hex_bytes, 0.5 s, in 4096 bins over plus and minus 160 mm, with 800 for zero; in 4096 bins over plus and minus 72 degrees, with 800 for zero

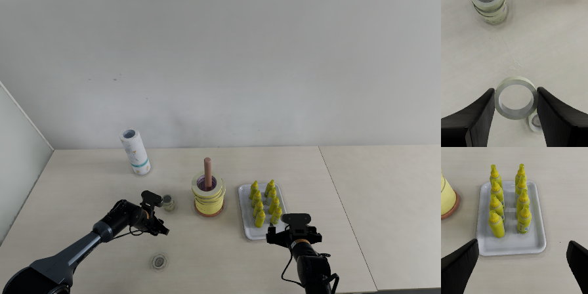R 236 759 319, 1 65 76, 100 -3 1, 99. L -227 845 356, 11 96 24, 91 0 -41, 45. Camera 963, 1 75 66, 100 -2 0

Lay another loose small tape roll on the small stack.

800800800800800800006BAD6BD8DA80876D7D0FFF
